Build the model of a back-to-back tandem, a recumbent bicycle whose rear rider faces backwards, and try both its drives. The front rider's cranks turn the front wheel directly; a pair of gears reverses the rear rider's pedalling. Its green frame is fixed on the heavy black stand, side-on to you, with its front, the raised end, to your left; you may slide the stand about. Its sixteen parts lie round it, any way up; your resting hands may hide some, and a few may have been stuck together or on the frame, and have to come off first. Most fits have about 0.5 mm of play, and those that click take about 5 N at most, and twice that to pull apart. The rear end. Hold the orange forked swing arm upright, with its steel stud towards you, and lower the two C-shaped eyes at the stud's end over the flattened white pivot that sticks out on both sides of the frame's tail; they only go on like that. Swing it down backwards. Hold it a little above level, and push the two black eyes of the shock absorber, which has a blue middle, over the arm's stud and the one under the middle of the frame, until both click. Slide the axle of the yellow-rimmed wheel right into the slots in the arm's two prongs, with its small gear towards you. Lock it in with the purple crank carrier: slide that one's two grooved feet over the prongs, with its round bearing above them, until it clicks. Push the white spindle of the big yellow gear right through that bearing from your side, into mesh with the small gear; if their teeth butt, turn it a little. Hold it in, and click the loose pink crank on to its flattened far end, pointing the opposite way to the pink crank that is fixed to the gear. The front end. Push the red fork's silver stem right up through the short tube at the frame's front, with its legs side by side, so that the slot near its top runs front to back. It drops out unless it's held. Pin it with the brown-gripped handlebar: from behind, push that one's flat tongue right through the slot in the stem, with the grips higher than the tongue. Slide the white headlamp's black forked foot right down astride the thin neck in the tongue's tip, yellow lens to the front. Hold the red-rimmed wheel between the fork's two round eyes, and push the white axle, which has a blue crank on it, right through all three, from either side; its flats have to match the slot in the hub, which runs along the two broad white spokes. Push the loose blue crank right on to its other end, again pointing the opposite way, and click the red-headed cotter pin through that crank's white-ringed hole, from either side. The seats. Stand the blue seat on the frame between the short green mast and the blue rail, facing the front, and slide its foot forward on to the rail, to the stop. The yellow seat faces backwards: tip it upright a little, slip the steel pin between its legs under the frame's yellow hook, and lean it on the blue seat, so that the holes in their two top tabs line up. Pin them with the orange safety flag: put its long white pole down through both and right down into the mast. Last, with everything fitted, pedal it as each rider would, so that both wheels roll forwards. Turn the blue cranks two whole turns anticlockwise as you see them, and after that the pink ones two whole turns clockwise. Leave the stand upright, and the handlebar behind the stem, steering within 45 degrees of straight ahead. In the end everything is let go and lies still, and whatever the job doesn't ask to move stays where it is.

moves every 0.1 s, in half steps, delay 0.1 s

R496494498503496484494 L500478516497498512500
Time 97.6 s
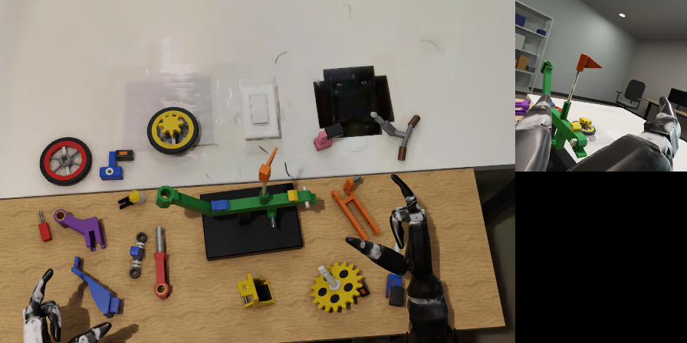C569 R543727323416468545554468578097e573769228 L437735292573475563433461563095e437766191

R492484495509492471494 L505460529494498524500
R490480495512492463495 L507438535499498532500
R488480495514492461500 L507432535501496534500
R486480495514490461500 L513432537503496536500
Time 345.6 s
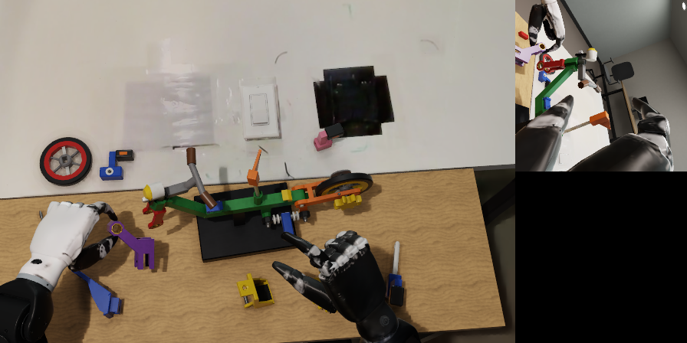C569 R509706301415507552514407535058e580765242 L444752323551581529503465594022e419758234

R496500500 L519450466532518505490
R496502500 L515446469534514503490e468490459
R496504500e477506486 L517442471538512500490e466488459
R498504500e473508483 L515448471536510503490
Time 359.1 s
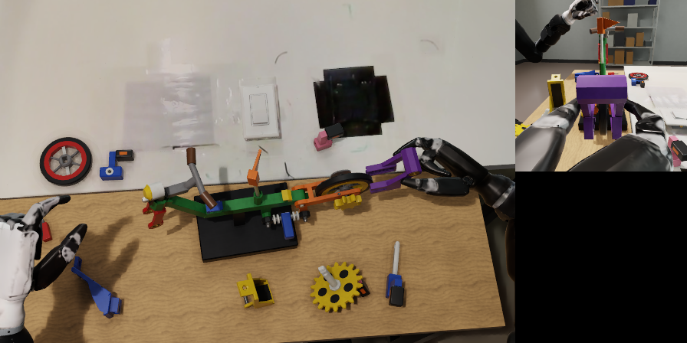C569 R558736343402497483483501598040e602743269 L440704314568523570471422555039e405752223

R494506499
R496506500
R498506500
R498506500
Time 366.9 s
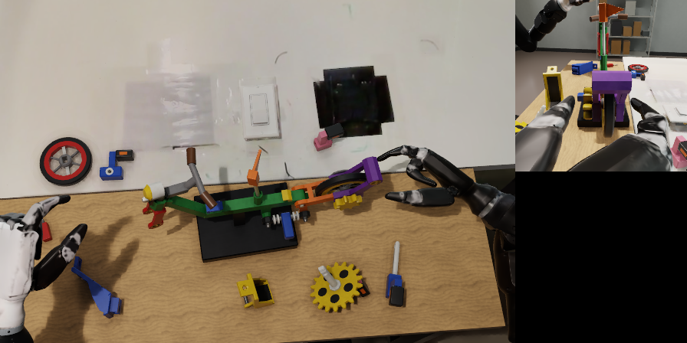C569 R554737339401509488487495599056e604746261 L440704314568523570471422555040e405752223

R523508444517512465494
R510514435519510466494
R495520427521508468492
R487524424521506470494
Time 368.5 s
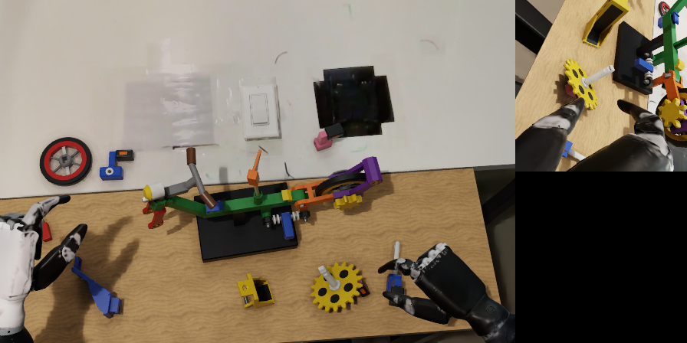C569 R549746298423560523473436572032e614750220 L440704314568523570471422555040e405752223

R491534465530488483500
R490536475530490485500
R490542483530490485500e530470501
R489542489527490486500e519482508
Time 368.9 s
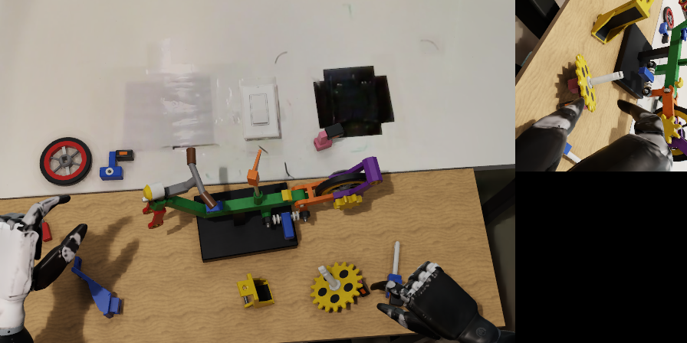C569 R547750293427561532462426555032e617747216 L440704314568523570471422555040e405752223

R494532495517494490500
R494524501513498493500
R492520503511498495500
R492518503508498497500e514488519
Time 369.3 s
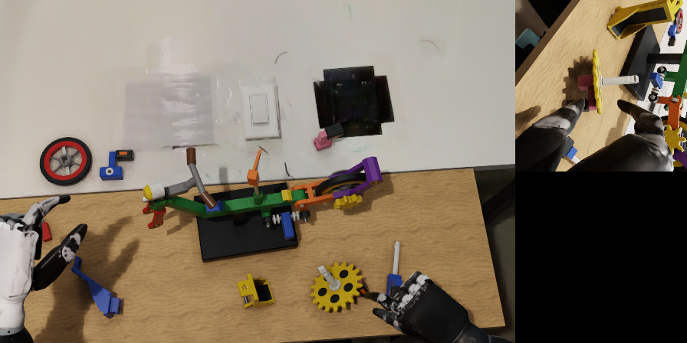C569 R546757292432562538454423544032e619745217 L440704314568523570471422555040e405752223

R490514503508498499500e522480524
R496516504509498495500
R497514506509498495500
R495512506509498495500e510490519
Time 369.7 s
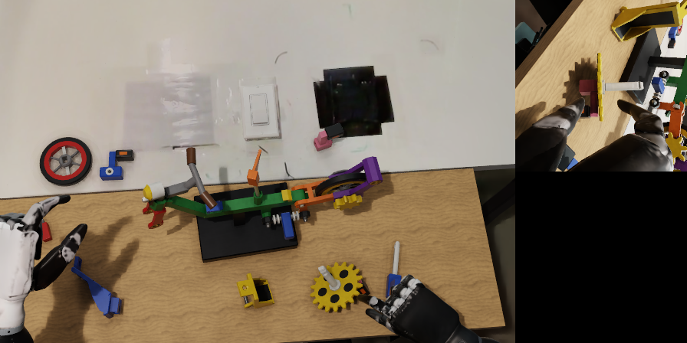C569 R544760293432561541452421538032e620744220 L440704314568523570471422555040e405752223

R496508504506500497500e518482524
R498504502
hold
hold
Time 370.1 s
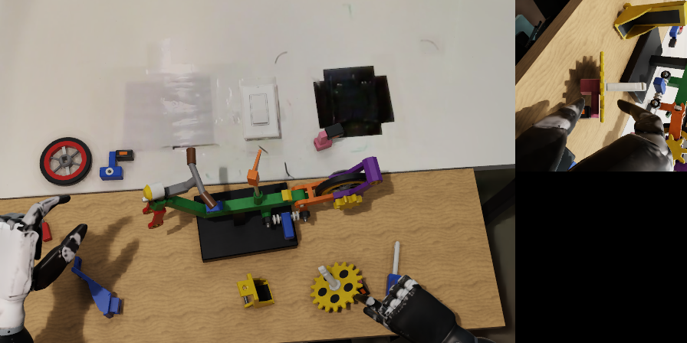C569 R543762293433561542451421536032e622743222 L440704314568523570471422555040e405752223

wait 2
R493508509
R487516515
R483514514e499500532
R481512510e503496534
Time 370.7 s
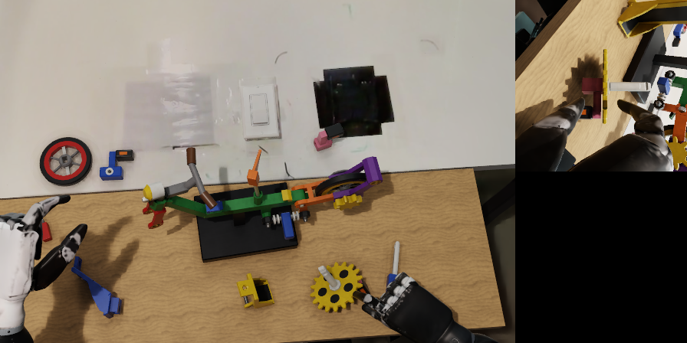C569 R542764295434561543450421536032e621743224 L440704314568523570471422555040e405752223

R485508509
R491506511
R489506511
R489508509e498500520
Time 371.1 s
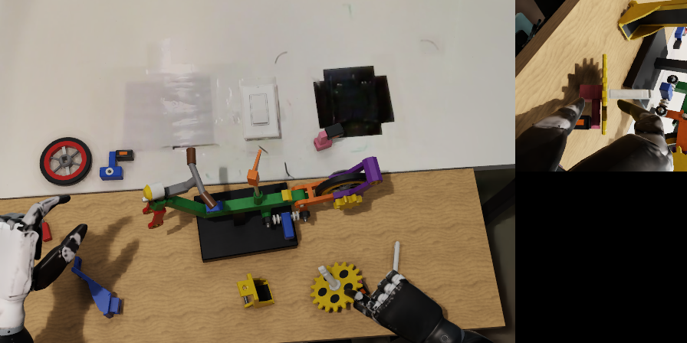C569 R540766296433561542450421536032e621743228 L440704314568523570471422555040e405752223

R487508507e498498522
R491504505
R497500506500498502472
R500500502500498502472
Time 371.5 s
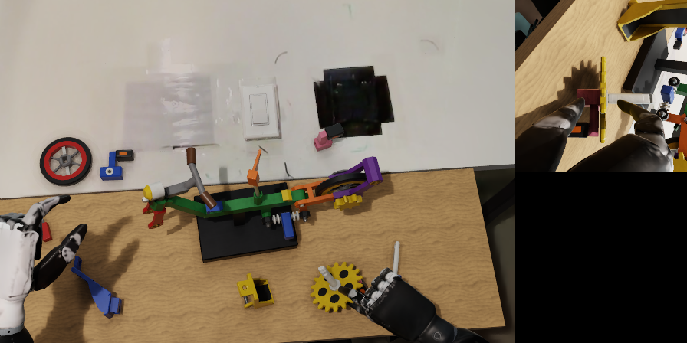C569 R537767297433560543451420535006e620744231 L440704314568523570471422555040e405752223

hold
hold
hold
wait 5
R500474500
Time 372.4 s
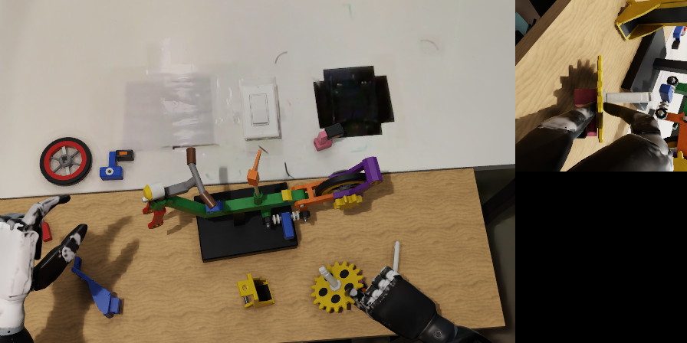C569 R537767298432560542451420535004e621743231 L440704314568523570471422555040e405752223

R500448500
R492426499508500503500 L517508494497510492500
R490418503516500503500 L533516487492518481500
R489434505516500503500 L531518489492516483500e532524497
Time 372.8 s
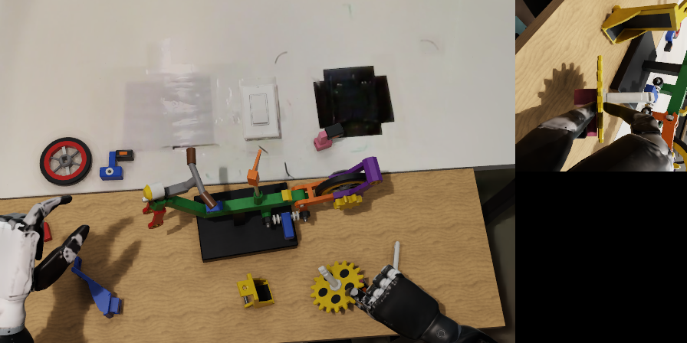C569 R536757297431559543451419533004e623741232 L443704314573520566469424557040e407753223

R479436506516500505500 L531518489494514483500e535526495
R469432505518500506500 L531516487496516478500
R466426503519498508500 L531518487494514479500
R457428504519496510500 L529518487494514479500
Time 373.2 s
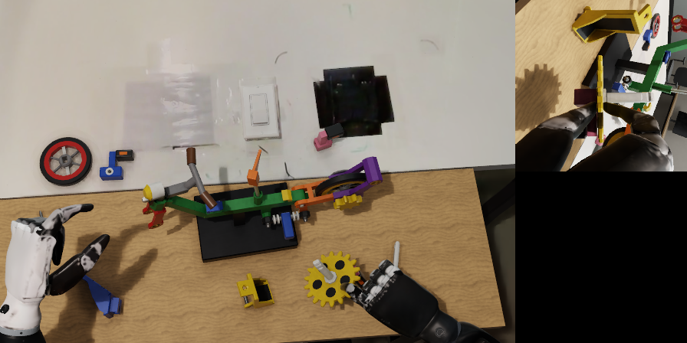C569 R532746297430553547453416525004e622741235 L449707311581513557467431564040e412757222

R451430505519496510500 L532518483494516477500
R451432505519496510500 L532518485494514479500
R449430505521496512500 L534520485492514479500
R449430507521496512500 L536522481492516477500
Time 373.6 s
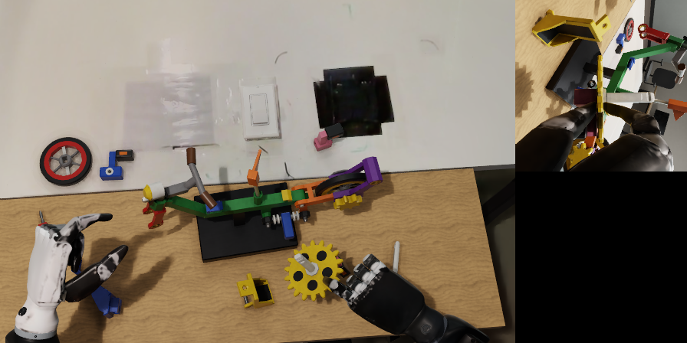C569 R525736298427546550455412516004e618744240 L454710309587505549465438570040e417761220

R451430507519496512500 L536522481492514479500
R453426508521496512500 L537522487488512479500
R455422506523498512500 L539518490486514477500
R457424506523498514500 L539516490488512479500
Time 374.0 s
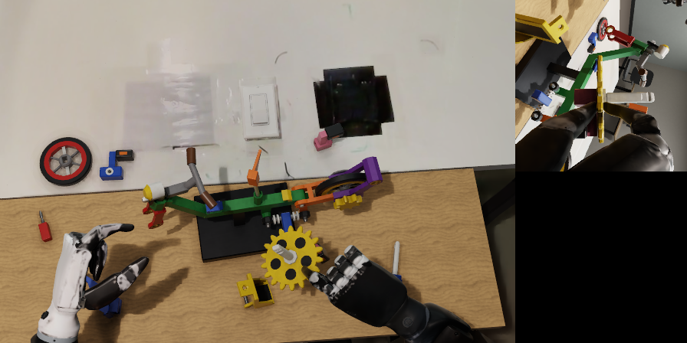C569 R515724300423534554460408502004e610748249 L462714306592493539463449578040e424764218

R457424504523496514500 L539512494488510479500
R457424506523496514500 L541508496486512477500
R459426506523498514500e443512547 L538506498488512477500
R457430504523496514500e437512546 L546504498486512475500
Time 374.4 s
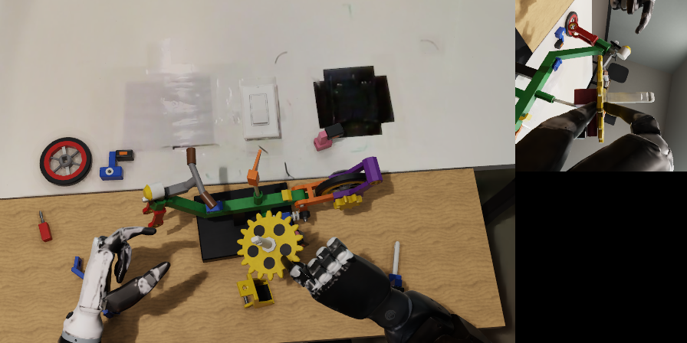C569 R507712301420521556467406488004e601751258 L469715305593482533463461584040e431767218

R453434504521496514500 L556502501485514468500
R470454503513498509500 L540500500490510479500
R486474499506498505500 L538496502492510481500
R498488500 L540494504490510479500
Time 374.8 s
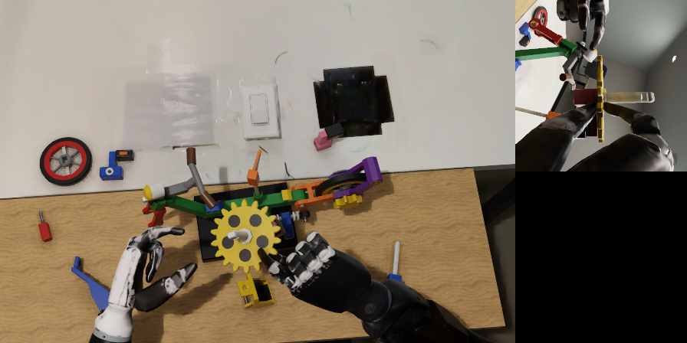C569 R501704301417511555473406479004e593752263 L477716305592471527465474590040e440769219

R500494500 L542494506490510477500
R500494500 L526496502495506486500
R502494500 L520494502497504490500
R502496500 L522494502497504490500e505500509
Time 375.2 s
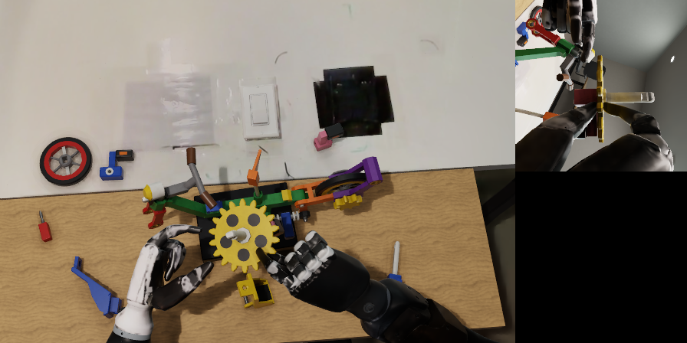C569 R501704301417511555473406479004e593752264 L483715306589462525467482592040e446770219

L524494502497506490500e505500509
L522496500497506494500
L516496501497504494500
L518494502497504492500
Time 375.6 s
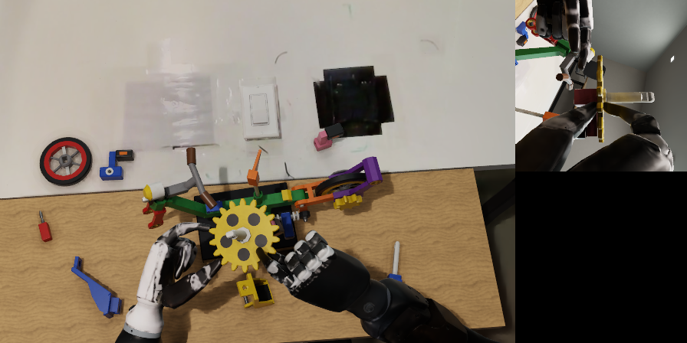C569 R501703301417511555473406479004e593752264 L487714306588458523469486594040e447770221

L518494502497504492500
L516494501499504492500e497498508
L510496501e489498507
L506500499
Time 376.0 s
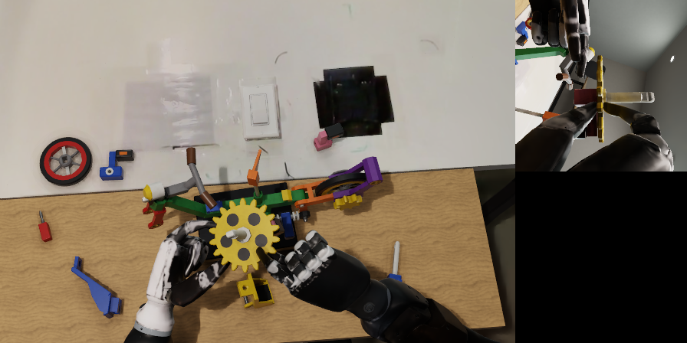C569 R501703301417511555473406479005e593752264 L489713307586453522470489595041e449770221

hold
hold
hold
L514492501
L526488504502498498500
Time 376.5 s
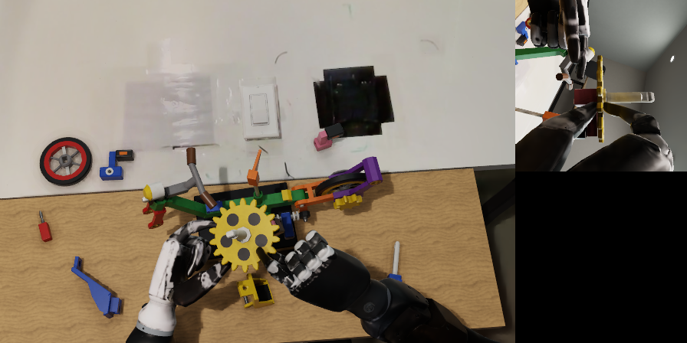C569 R501703301418511555473406479005e593752264 L490713307586453522470489595041e449770222

L530486505504498498500
L528484505
L520488504
L516490503e497498516
